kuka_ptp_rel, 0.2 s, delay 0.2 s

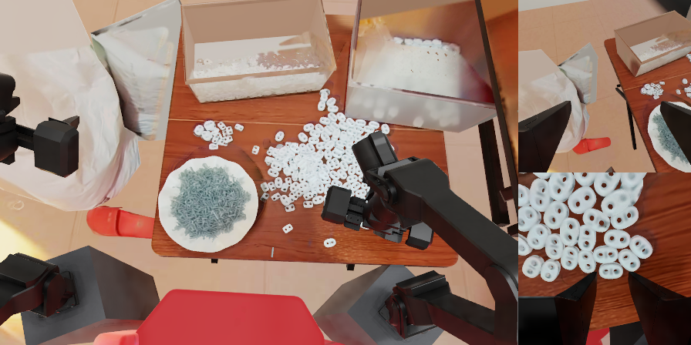R joints -25 72 32 -50 0 36, 151 -251 14, -1 -1 -100, -25 -97 1, 30. L joints 51 45 64 -60 -1 1, 221 253 280, 73 -18 -65, -26 -96 -3, 86. Camera -34 -50 774, 35 1 -94, 5 -100 1

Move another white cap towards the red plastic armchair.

R: PTP_REL {A1 0.00, A2 -0.05, A3 0.03, A4 -0.06, A5 0.00, A6 0.00}
R: GRIP(13.0)
